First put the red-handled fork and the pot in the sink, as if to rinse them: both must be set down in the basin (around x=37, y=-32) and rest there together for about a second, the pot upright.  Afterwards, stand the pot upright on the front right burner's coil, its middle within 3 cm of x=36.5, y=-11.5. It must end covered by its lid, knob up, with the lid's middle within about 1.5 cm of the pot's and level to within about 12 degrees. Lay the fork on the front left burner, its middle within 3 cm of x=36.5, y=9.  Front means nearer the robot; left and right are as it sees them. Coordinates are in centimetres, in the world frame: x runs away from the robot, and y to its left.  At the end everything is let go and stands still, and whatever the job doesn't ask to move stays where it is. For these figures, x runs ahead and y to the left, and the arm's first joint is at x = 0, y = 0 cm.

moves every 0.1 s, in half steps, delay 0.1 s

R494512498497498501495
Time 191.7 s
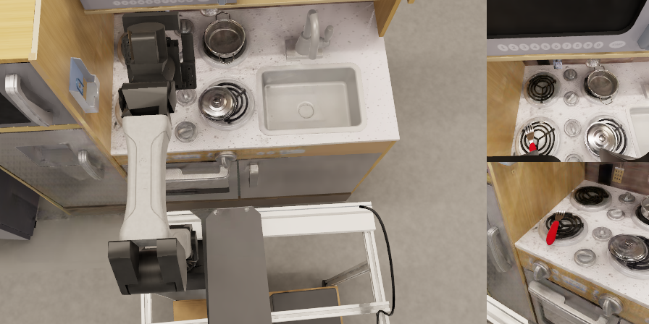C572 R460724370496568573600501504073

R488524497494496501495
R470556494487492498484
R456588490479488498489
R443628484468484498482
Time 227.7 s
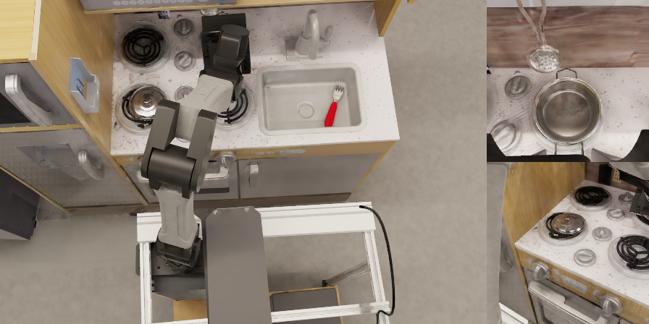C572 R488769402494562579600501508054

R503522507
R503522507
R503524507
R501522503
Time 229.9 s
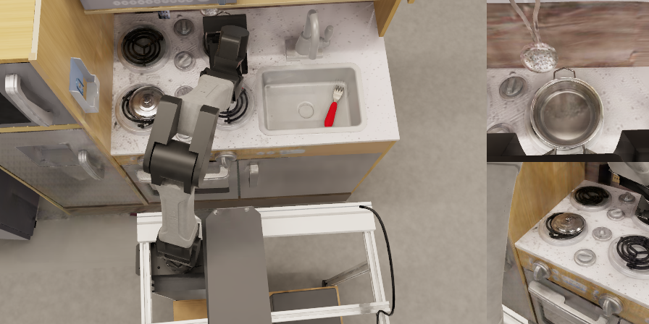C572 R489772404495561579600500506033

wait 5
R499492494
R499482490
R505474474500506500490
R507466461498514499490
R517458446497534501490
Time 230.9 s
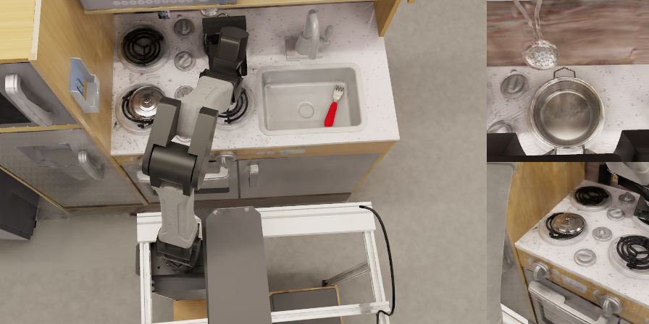C572 R488771401495562578600501506033

R529452442497550501490
R543454432496572502490
R547460426493588503490
R554464430494598506490
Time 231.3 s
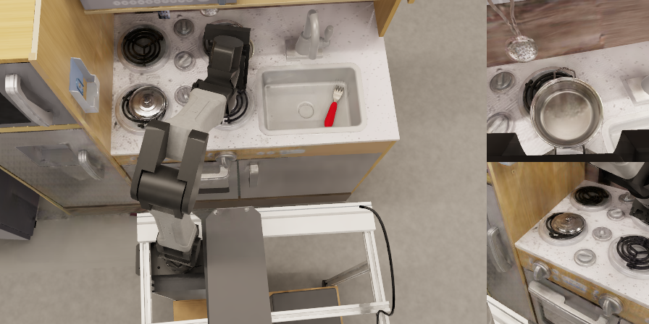C572 R491766392513564575598501482033

R559464436496604507490
R568480442494608508490
R569488447493610507490
R572490461496610507490
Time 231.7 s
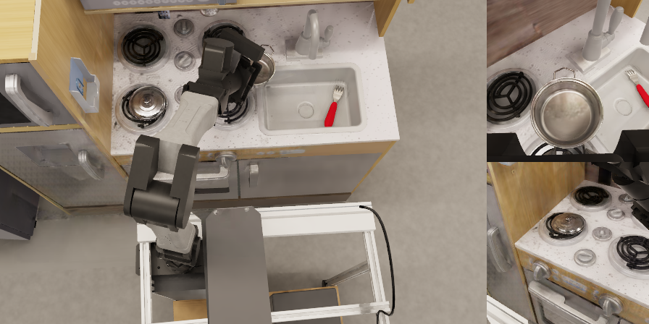C572 R498764383544569557579501438033

R572502468494610508490
R570514467495606511490
R570518463495604511490
R576518462496588507490
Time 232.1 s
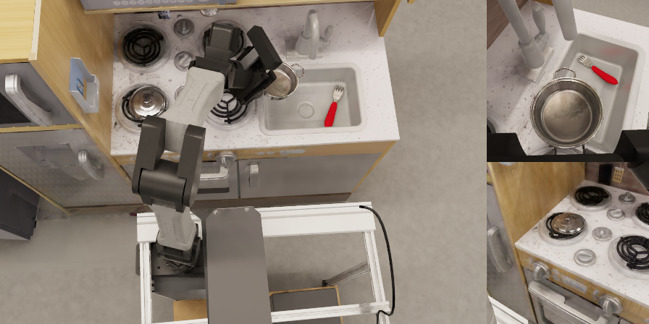C572 R508764383562574527539501408033

R577518467497572505490
R570520477496546502490
R565520488497526501490
R552514498498512499490
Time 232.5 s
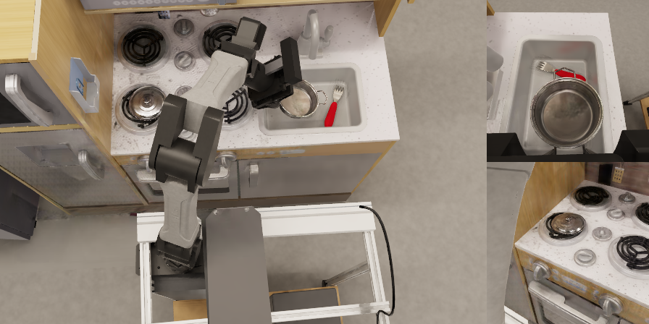C572 R520769378564576503506499400033

R543506507
R532498517
R524492521503498495490
R521490523505498496490
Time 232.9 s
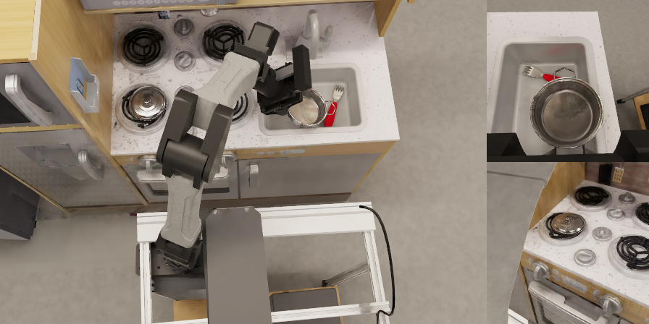C572 R524772376564577498502496400033

R519490522
R517490521505500496490
R517490521
R517490521
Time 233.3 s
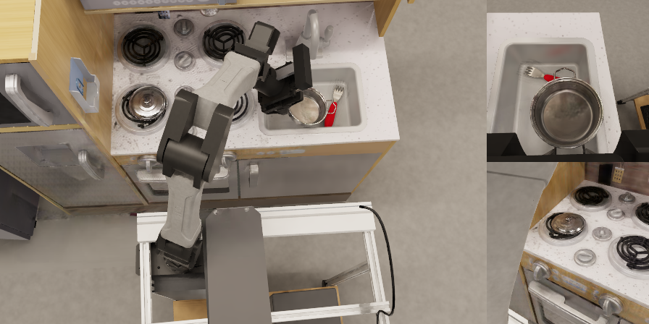C572 R525772377564577499503496400033

R513492516
R510496507
R503498502
R503500499
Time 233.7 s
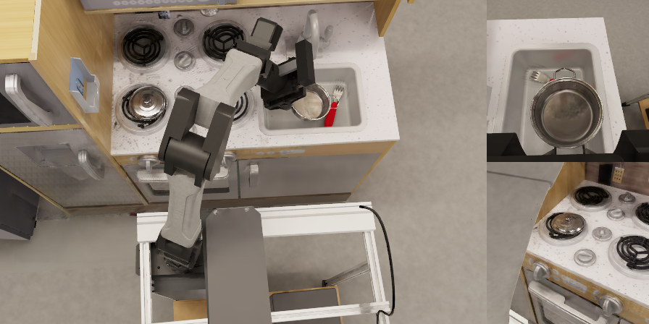C572 R527771379565576500503498400033

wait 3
R502506501
R502512501
R502526501
R500540500
R499552497
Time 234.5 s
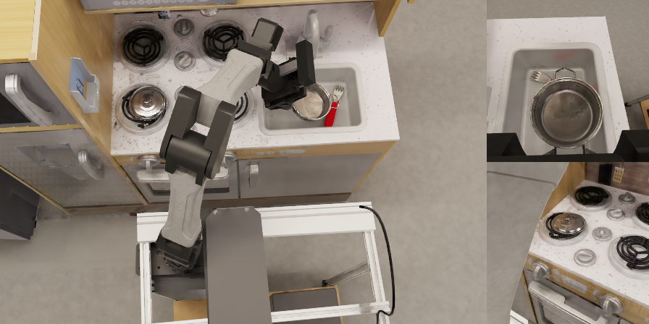C572 R527772380565576501503499400033

R498564492
R497568491499500502490
R498566492
R499562494
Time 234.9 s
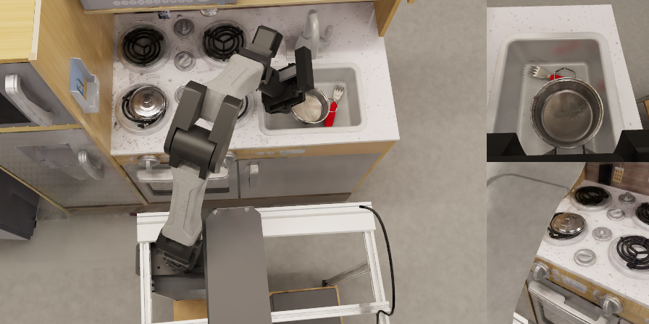C572 R527781380565576501503499400033

R498558496
R497552498
R496544495
R494534494
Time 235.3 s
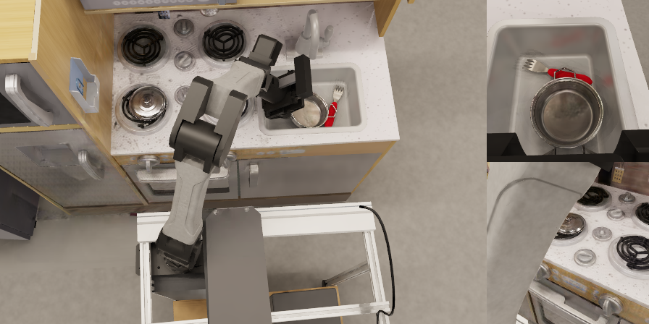C572 R528788381565576501503499400033

R492528490
R490526486
R488524482
R488524482495500504490
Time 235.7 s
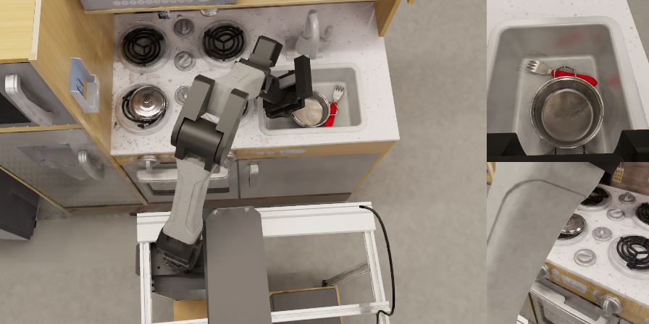C572 R529790382567575503502502400033

R486524481494500506490
R484522480494500506490
R484522480494500506490
R484522480494500506490
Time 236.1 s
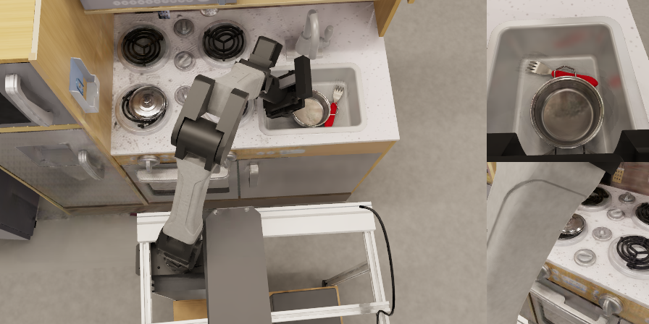C572 R529790382567574503502502400033

R488518482494500506490
R489512491497500505490
R492506494
R493504496
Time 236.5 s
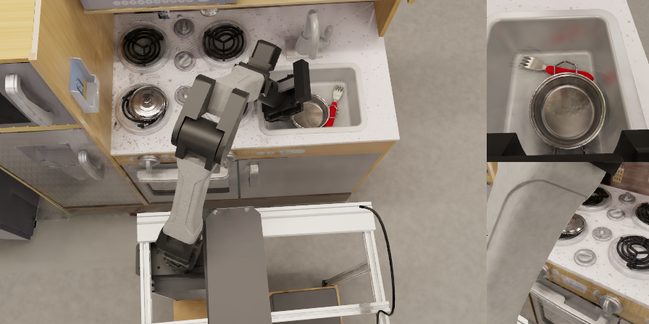C572 R528792380566575502502500400033

R493504496
R493504496
R493504496
R495502497
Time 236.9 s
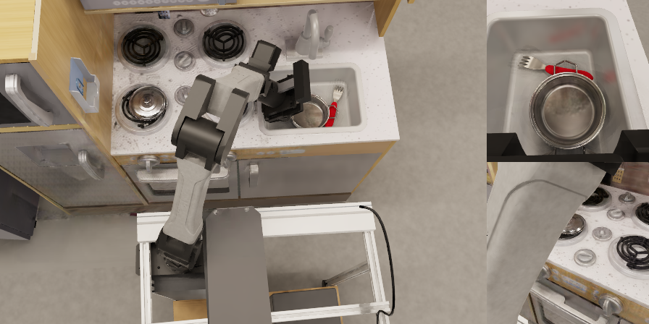C572 R528792380566575501502500400033

R497500498
hold
hold
R498500499499500502522
R500498500500500500522
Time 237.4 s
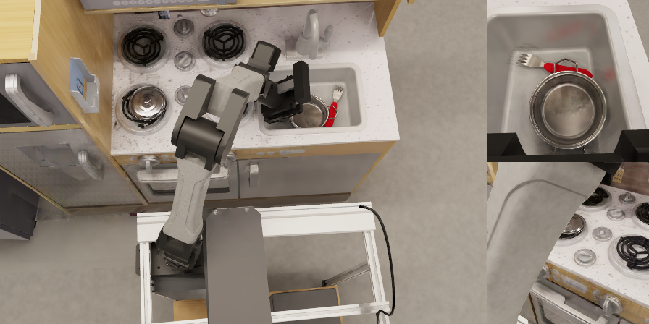C572 R527793380565576501502500400033

R500498500500500500519
R506496506
R505496503
R505496503
R508478513505500496500
R513460521509500494500
R513450521509500494500
R513438523509500494500
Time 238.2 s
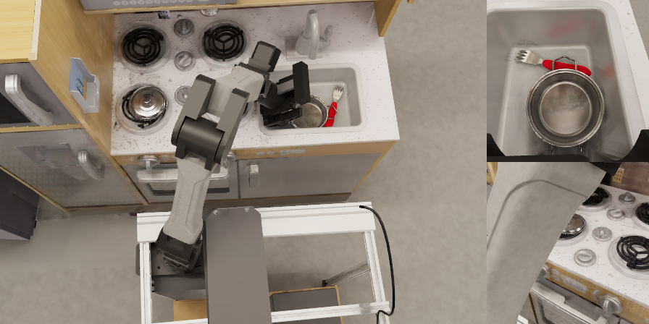C572 R527793379564577501502499400054

R508448513506500494500
R506460506505500496500
R508466510506500494500
R510468514508500496500
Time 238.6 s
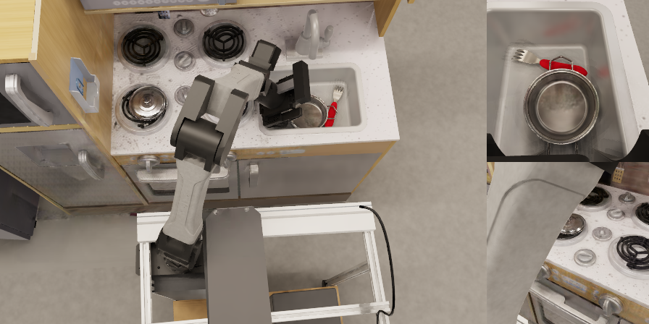C572 R526792378563578499502496400054

R509468516509500494500
R509468516509500494500
R509468516509500494500
R509468516509500494500
R509468516509500494500
R508474513506500494500
R508486510
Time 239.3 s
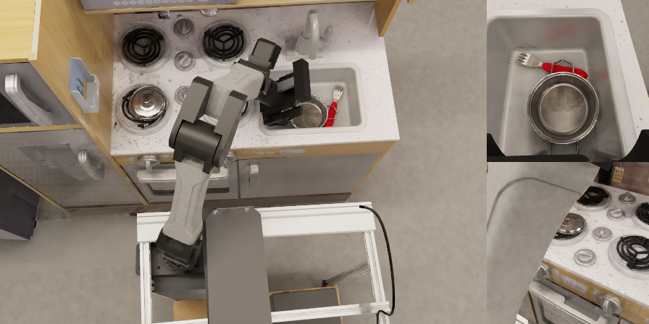C572 R526789379564577500502498400054

R506494506
R507498504
R507498504
R506498506
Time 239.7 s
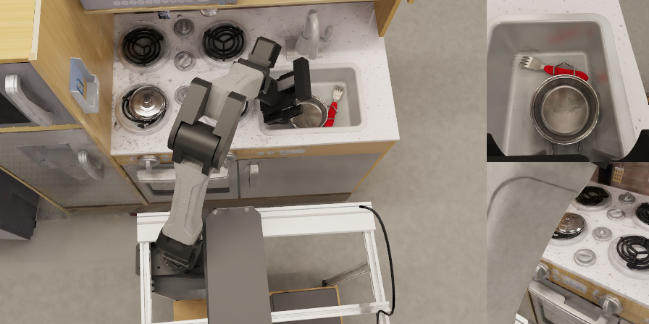C572 R527788379564577501502499400054

R504498505
R502500504
hold
hold
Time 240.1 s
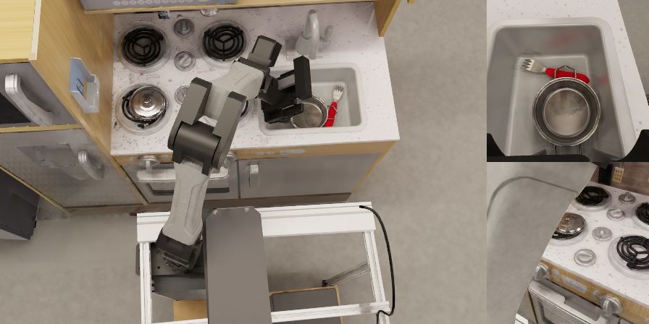C572 R527787379565576501502499400054

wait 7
R500510500501500503500
R498518499502500504500
R497528501503500507500
R494540498503500509500
R493542493502500511500
R492540490501500510500
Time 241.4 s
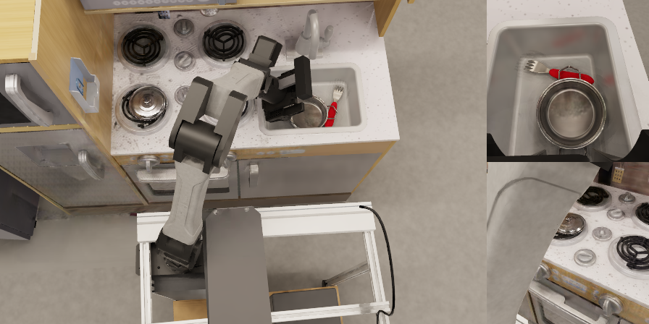C572 R528788381565576503502502400054

R491532489499500509500
R489528488499500509500
R488526485497500508500
R488524485497500508500
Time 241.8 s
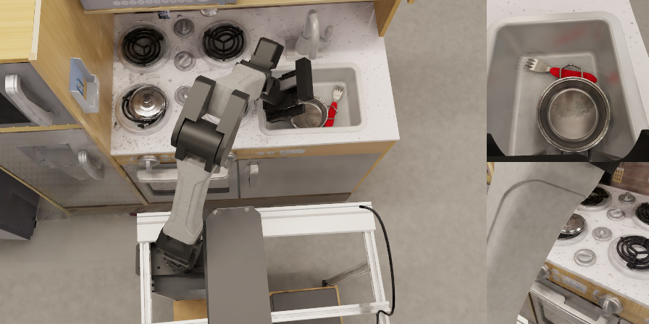C572 R528790382565576504502503400054

R487524484497500508500
R488526482497500508500
R489522483496500507500
R492514490
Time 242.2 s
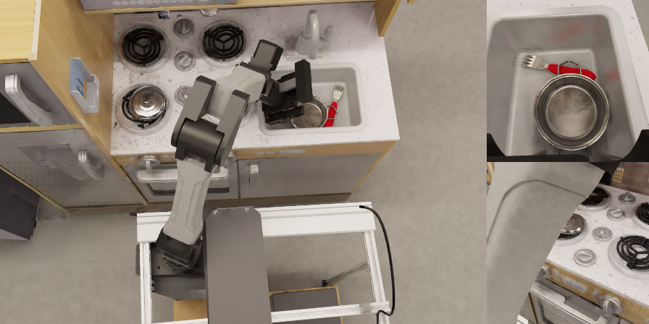C572 R527792380564577503502503400054

R497504498
hold
hold
hold
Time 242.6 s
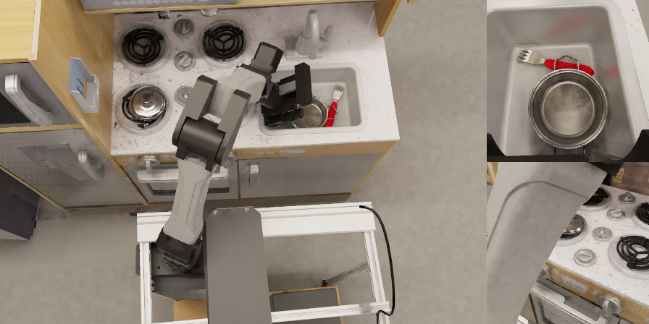C572 R527793380562578503502502400054

R499498497500500500460
R499498497500500500460
R501498498500500500474
R501498498500500500482
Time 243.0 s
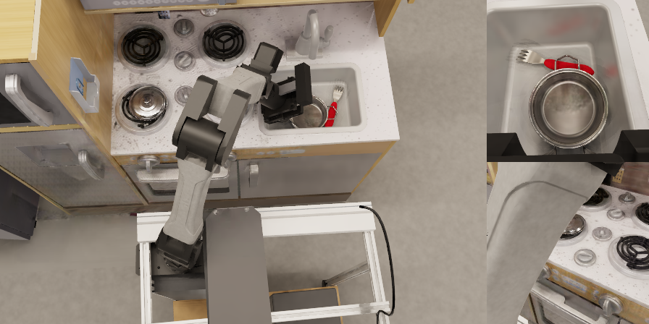C572 R527793380562578503502502400032

R499498497500500500482
R501498498500500500482
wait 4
R504482508503500499490
R508466517507500497490
R507448519507500497490
R507432519507500497490
R505406518506500494490
R505388518506500494490
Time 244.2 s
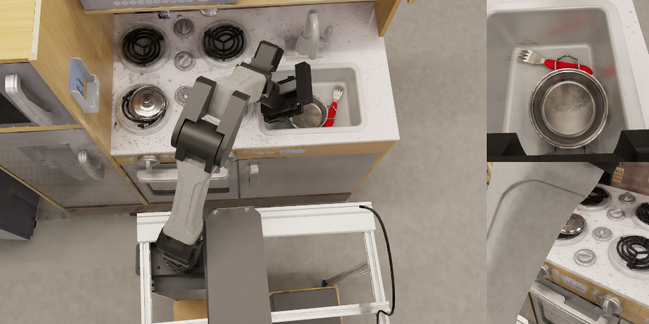C572 R526791379561579503502502400032

R493376517507498493490
R481372514506496494490
R451390498503492495490
R423410490499488497490
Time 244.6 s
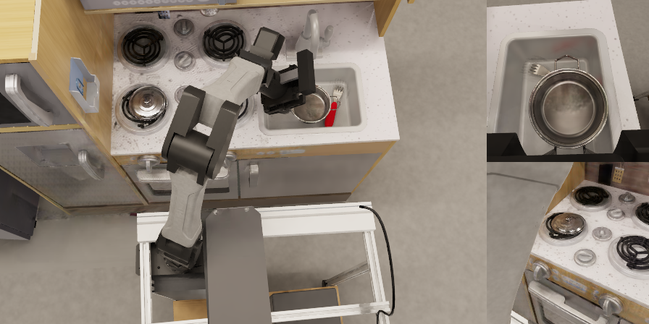C572 R525776379562579504503503400032

R390432489498482496490
R372454487496478495490
R364472488496474495490
R362480495500470493490
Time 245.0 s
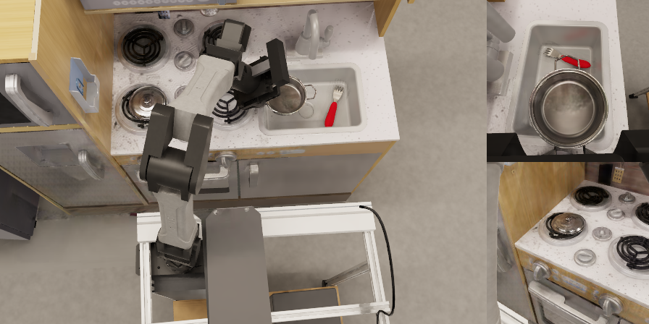C572 R507767378560579512515503401032

R375486501503472492490
R386490506504474491490
R415500508507484490490
R438510507507490490490
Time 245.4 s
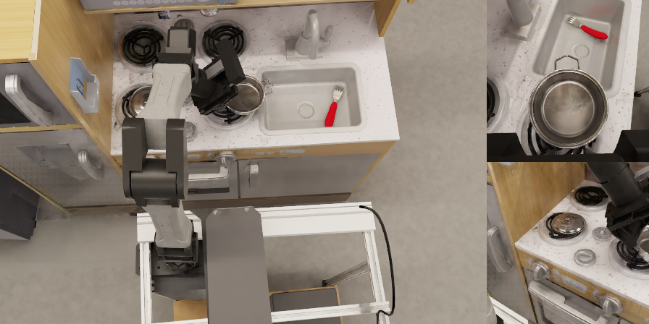C572 R484768377557580520533500406032

R469512506506498492490
R489510512508504491490
R501504520510504492490
R504506519508504491490
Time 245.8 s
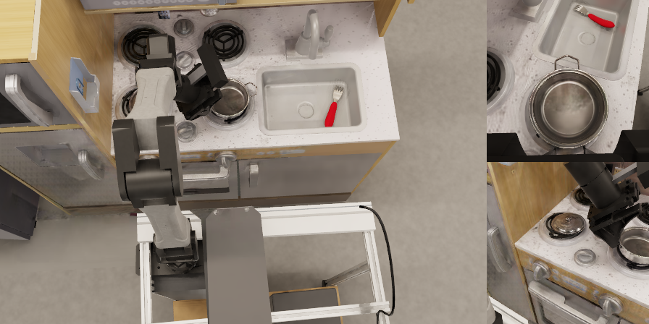C572 R477770375557579522536499407032

R503504517507502493490
R503502517507502493490
R503500517506500492490
R502498516504500493490
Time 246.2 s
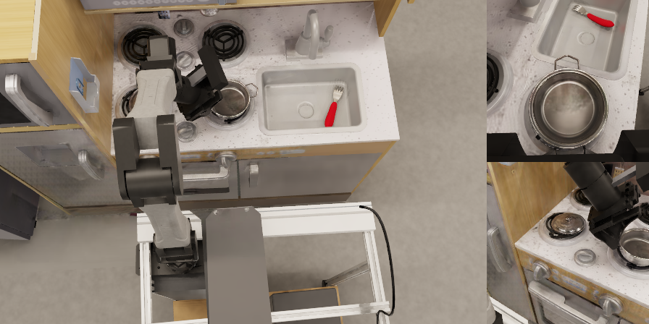C572 R478771375557579522535500406032

R502498516504500493490
R502498516504500493490
R500498514504500493490
R498496513
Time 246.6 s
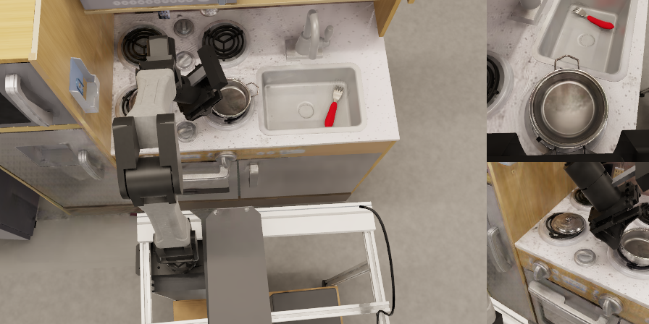C572 R478772376559578522535500406032

R498496511
R499494509
R499494509
R498494506
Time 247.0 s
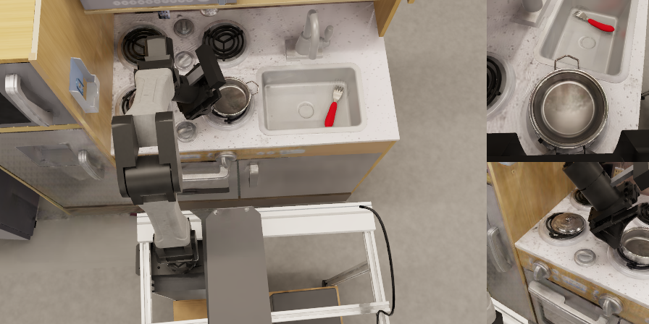C572 R478772376560576523535500406032

R499496504
hold
hold
hold
R499498502502500501522
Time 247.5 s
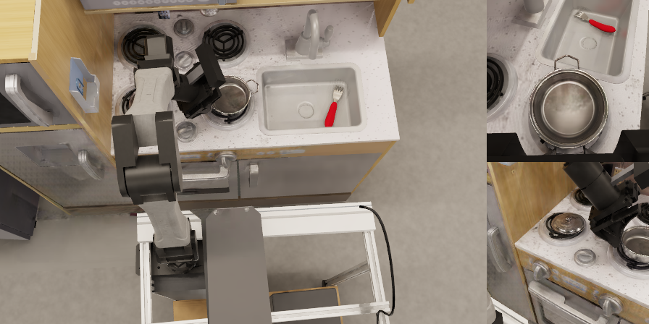C572 R478772377560576523535501406032

R499498502502500501522
R499498502502500501519
hold
hold
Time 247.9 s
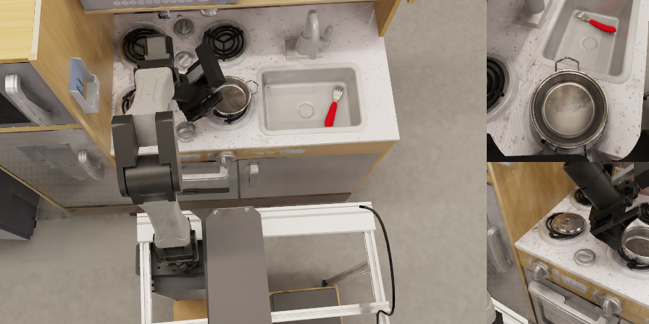C572 R478771377560576524535501406055

hold
R498482506503500502500
R496464514508500503500
R491452511506496502500
R486446500503492502500
R478458476495478504500
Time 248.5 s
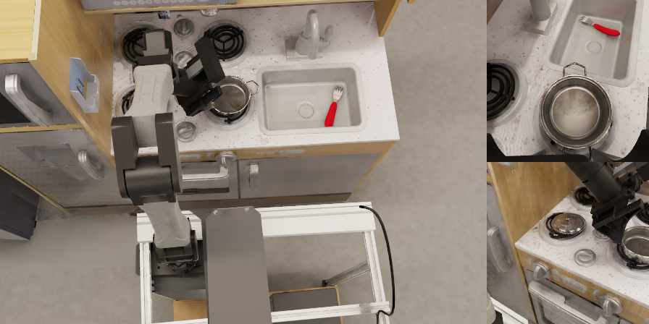C572 R477767380560575527535505407054

R468472457488462504500
R458486451484442506492
R451502448481428507492
R440510460481416507495
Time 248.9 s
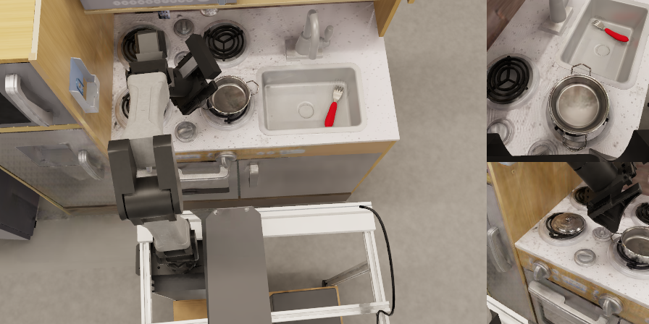C572 R473761376553577536550505414046

R431510471484410506500
R416508490484406506500
R408504501487404506500
R400506510485406504500
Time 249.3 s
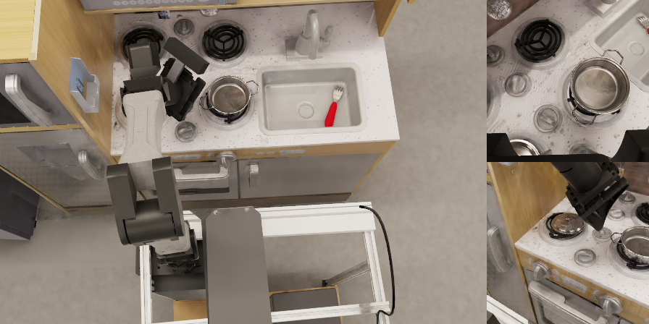C572 R463761372533581548580502440041

R396508515484408502500
R405512513486418500500
R417518509486426500500
R441520499486442500500
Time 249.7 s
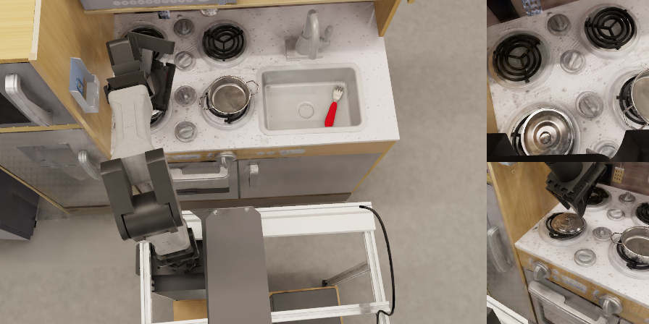C572 R448761373510585552598501478041

R456518497487454498500
R472514496491470499500
R481512492492480497500
R489512491494486498500
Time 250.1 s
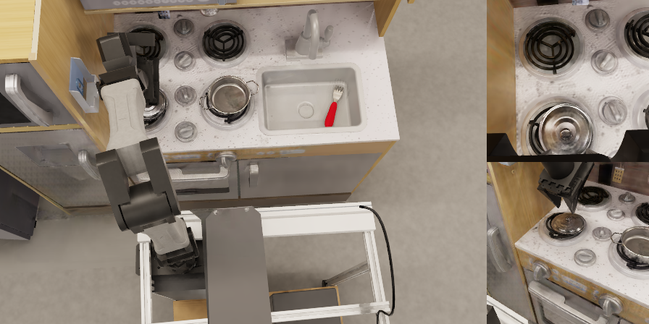C572 R442762373500587550600501498041

R494512491494490498500
R496510492494492498500
R496510492494494498500
R496512492494494498500
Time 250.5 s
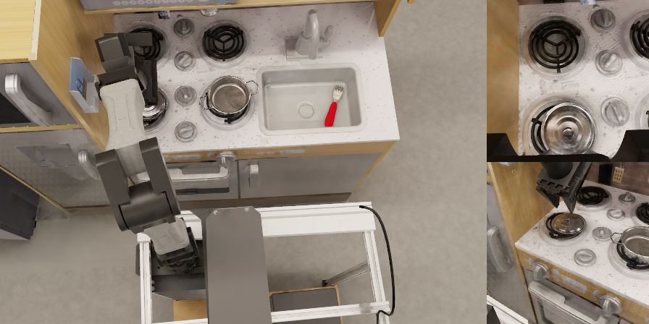C572 R441762373499587550600501501041

R498510492494496498500
R498506492
R502502494
R501500496
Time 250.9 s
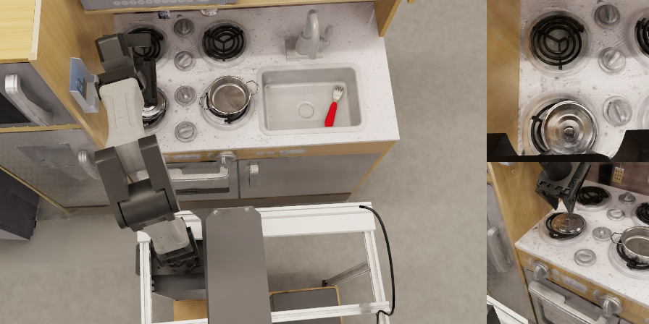C572 R441764372499588548600500503041

hold
hold
hold
hold
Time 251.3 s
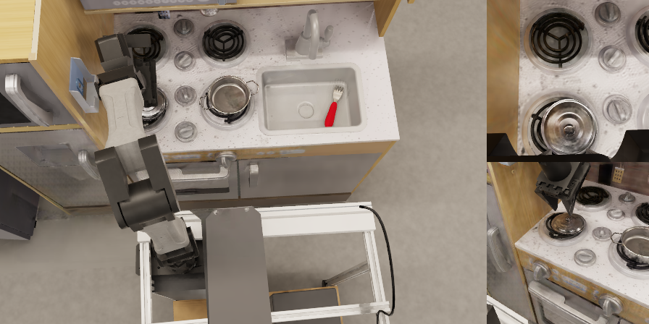C572 R441764372499588547600500503041

R501506506
R501514510
R502528518
R501538527
R502536530
R502532530506500502500
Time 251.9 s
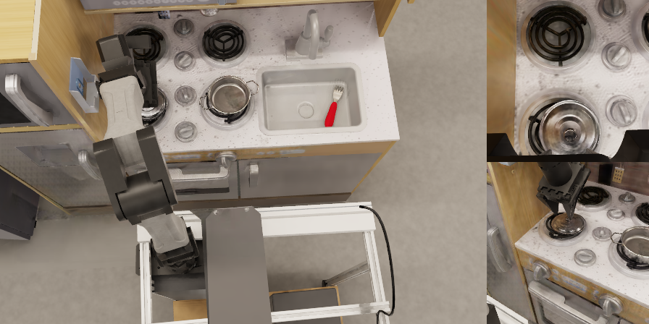C572 R440768373499589545600499504041

R503522524506502502500
R506516521506502502500
R507512514
R508508510
